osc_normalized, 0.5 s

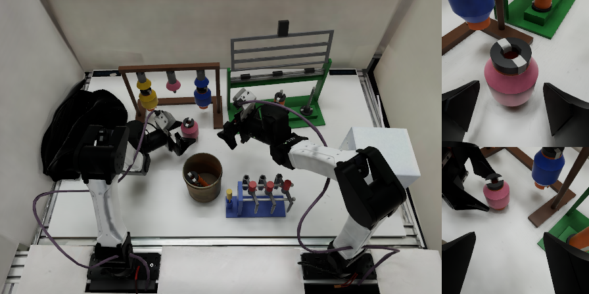R 390 4 162, 59 76 -26, 79 -61 1, 84. L 440 152 52, 58 -81 -10, -81 -59 0, 83. Camera -178 14 954, 52 1 -85, 0 -100 -2

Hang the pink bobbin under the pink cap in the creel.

[0.000, 0.000, 0.000, 0.000, 0.000, 0.000, -1.00, 0.036, -0.072, -0.007, 0.004, -0.002, -0.010, -0.99]
